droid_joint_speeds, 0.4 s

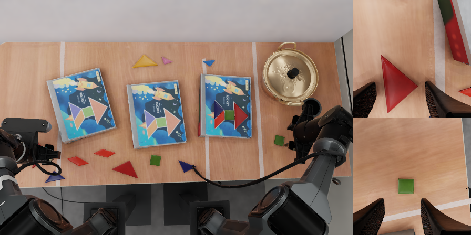R joints -44 103 -71 0 66 60, 243 -377 77, -2 1 -100, -97 23 2, 44. L joints 43 95 -49 1 49 46, 188 341 12, -2 -1 -100, -4 -100 1, 61. Camera 146 5 853, 19 -7 -98, 1 -100 7

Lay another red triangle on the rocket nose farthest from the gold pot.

[0.00, 0.00, 0.00, 0.00, 0.00, 0.00, 0.55, 0.00, 0.00, 0.01, 0.00, -0.01, 0.00, 0.42]
